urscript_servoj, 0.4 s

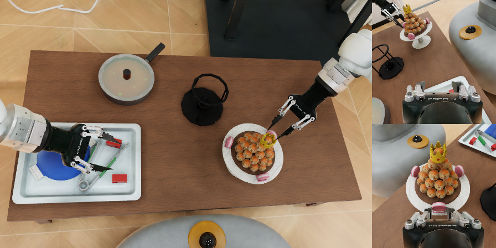R joints 9 51 -78 53 36 35 -77, 454 -217 323, -37 51 -78, 80 60 0, 31. L joints 12 -20 51 -85 -25 -29 57, 392 222 360, -4 -75 -66, -92 29 -27, 60. Camera 158 198 1068, 39 -20 -90, -10 -98 18
servoj([0.1642, 0.8983, -1.3661, 0.9195, 0.6298, 0.6183, -1.3523]) # right
rq_move(176) # right
servoj([0.2102, -0.3569, 0.8921, -1.4826, -0.4339, -0.5029, 0.9873]) # left
rq_move(104) # left

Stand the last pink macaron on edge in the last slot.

servoj([0.1643, 0.8983, -1.3662, 0.9195, 0.6298, 0.6193, -1.3523]) # right
rq_move(143) # right
